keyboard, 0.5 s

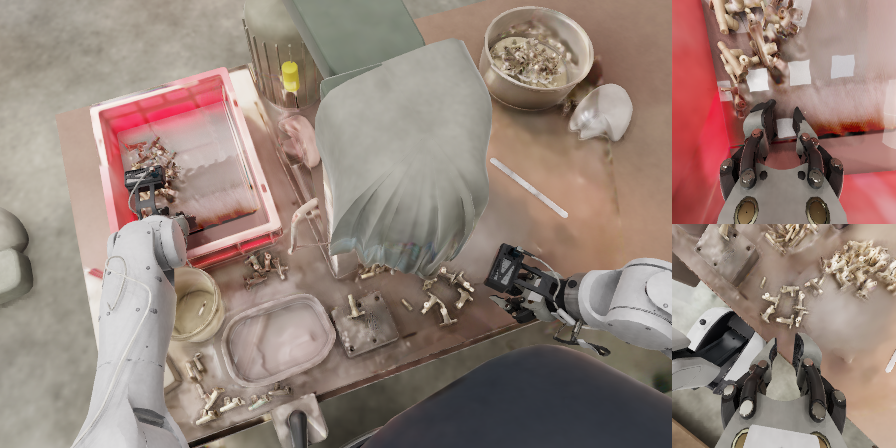R 283 810 208, -50 82 27, 47 1 88, 23. L -325 894 381, -15 82 55, 97 1 25, 22. Camera 937, 0 92 38, 100 0 0

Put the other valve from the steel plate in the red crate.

R> x1 L> d13 r59 s26 k1 e2 z9
